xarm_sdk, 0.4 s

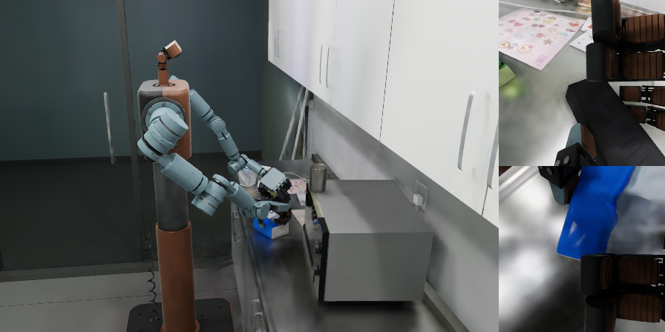R 437 -30 38, -19 -12 -97, -93 -31 22, 90, tips -69 -57 117, -102 -167 116, -74 -171 114, -14 -82 62, 5 -92 53. L 527 250 31, 21 46 -86, 84 -53 -8, 52, tips -69 73 107, -83 141 115, -56 143 113, -12 82 61, 8 92 53. Camera 79 -1831 992, 13 93 -34, 99 -14 0
right.set_servo_cartesian([436.6, -30.1, 38.1, 167.5, -3.3, -71.0])
right.set_gripper_position(529)
right.move_thumb(-69.0, -57.5, 116.8)
right.move_index(-102.2, -166.8, 115.6)
right.move_middle(-73.8, -170.7, 114.5)
right.move_ring(-14.3, -81.8, 61.8)
right.move_little(5.5, -92.1, 53.3)
left.set_servo_cartesian([527.5, 250.4, 30.9, -174.6, -29.7, 55.0])
left.set_gripper_position(299)
left.move_thumb(-68.9, 72.8, 107.3)
left.move_index(-83.2, 141.3, 115.2)
left.move_middle(-55.9, 143.2, 112.5)
left.move_ring(-12.1, 82.5, 61.3)
left.move_little(8.3, 91.7, 53.1)

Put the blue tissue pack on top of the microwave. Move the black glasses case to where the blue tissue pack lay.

right.set_servo_cartesian([434.2, -27.6, 80.8, 167.8, -3.3, -70.6])
right.set_gripper_position(454)
right.move_ring(-14.3, -81.8, 61.7)
right.move_little(5.4, -91.9, 52.8)
left.set_servo_cartesian([522.8, 246.4, 61.8, -174.1, -29.9, 54.3])
left.set_gripper_position(212)
left.move_thumb(-68.4, 72.7, 107.2)
left.move_index(-83.2, 141.4, 115.2)
left.move_middle(-55.9, 143.3, 112.6)
left.move_ring(-12.1, 82.3, 61.0)
left.move_little(8.3, 91.6, 52.8)
